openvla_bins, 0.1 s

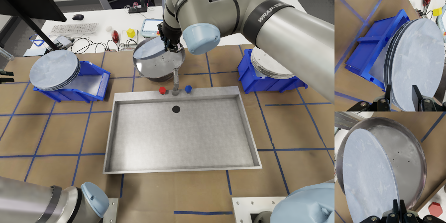R 0 -273 572, -16 8 98, 60 80 3, 5. L -705 -155 595, 58 -13 80, 52 -69 -49, 31. Camera 687, -6 -41 -91

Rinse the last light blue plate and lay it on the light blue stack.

128 128 128 128 128 128 0 128 128 128 128 128 128 92
